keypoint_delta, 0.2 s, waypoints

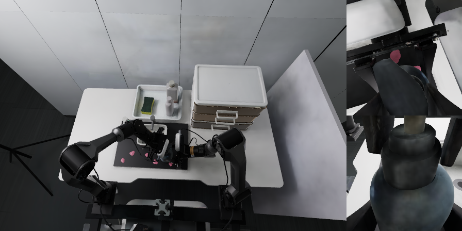R -49 970 275, -93 37 4, 4 -1 100, 66. L -53 904 275, 53 82 -20, -32 -2 -95, 37. Camera 1047, -1 89 46, 100 1 0

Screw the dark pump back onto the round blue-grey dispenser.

R500501500502499539499500458 L504500510500501518483499446
